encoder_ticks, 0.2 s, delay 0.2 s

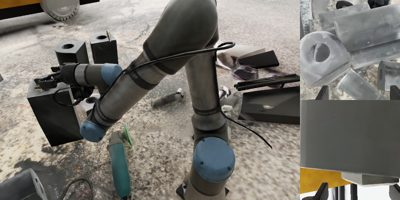R joints -57 -107 -125 42 86 -179, 622 -157 327, 85 49 -19, -50 86 1, 87. L joints -45 -55 -111 -86 73 41, 368 455 415, 44 0 -90, 2 -100 1, 88. Camera -113 -16 713, 57 -54 -63, -69 -72 0
1402,832,626,2527,3029,6,87,1539,1428,790,1066,2880,2515,88

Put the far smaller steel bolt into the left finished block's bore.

1405,863,590,2527,3027,6,87,1539,1428,790,1066,2880,2515,88
